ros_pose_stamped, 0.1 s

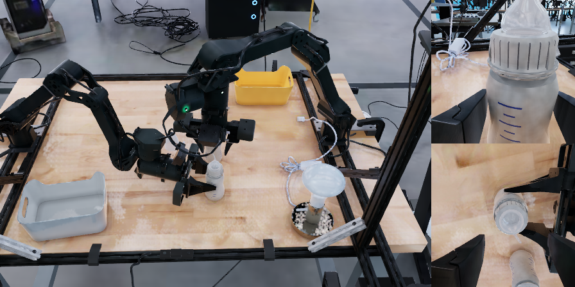R -193 -96 168, 0 0 -100, 18 98 0, 49. L -192 -96 58, -24 -97 -10, -97 24 1, 46. Camera -873 -73 813, 74 -3 -68, -3 -100 1
right_pose: {position: {x: -0.1925, y: -0.0964, z: 0.1681}, orientation: {x: -0.091, y: -0.996, z: -0.002, w: 0.002}}
right_gripper: {position: 0.0490}
left_pose: {position: {x: -0.1916, y: -0.0964, z: 0.0584}, orientation: {x: 0.460, y: -0.584, z: 0.411, w: 0.528}}
left_gripper: {position: 0.0464}

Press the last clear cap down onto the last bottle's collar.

right_pose: {position: {x: -0.1768, y: -0.0868, z: 0.1955}, orientation: {x: -0.248, y: -0.968, z: -0.026, w: 0.025}}
right_gripper: {position: 0.0503}
left_gripper: {position: 0.0007}
